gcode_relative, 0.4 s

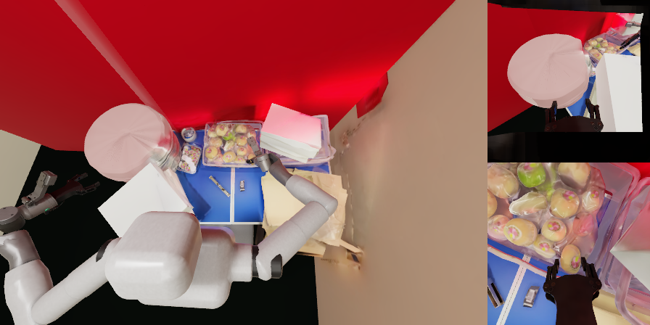R 483 -202 63, 38 20 -90, 46 -89 0, 56. L 264 542 334, 69 -39 -61, -49 -87 0, 72. Camera 116 -165 1126, 30 2 -95, 4 -100 -1

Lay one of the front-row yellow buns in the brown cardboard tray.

T1 G91 G1 X1.0 Y0.6 Z-7.5 A0.0 B0.0 C0.0 S56.8
